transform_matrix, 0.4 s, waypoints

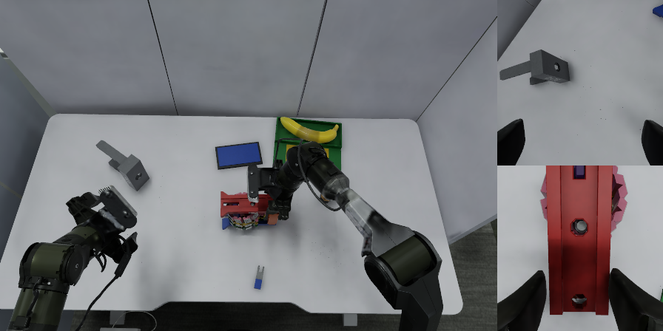R 348 -33 127, -4 25 -97, 100 8 -2, 46. L 243 287 264, 58 -3 -81, -62 -66 -42, 89. Camera 17 27 952, 46 0 -89, 3 -100 2
right matrix: -0.070 0.997 -0.043 0.348 0.966 0.079 0.246 -0.033 0.248 -0.025 -0.968 0.127; gripper: 0.046
left matrix: 0.530 -0.619 0.579 0.243 -0.747 -0.664 -0.026 0.287 0.401 -0.419 -0.815 0.264; gripper: 0.089

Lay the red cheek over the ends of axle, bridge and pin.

right matrix: -0.071 0.997 -0.035 0.348 0.965 0.078 0.250 -0.033 0.252 -0.016 -0.968 0.118; gripper: 0.000
left matrix: 0.531 -0.619 0.579 0.243 -0.747 -0.665 -0.026 0.287 0.401 -0.418 -0.815 0.264; gripper: 0.090
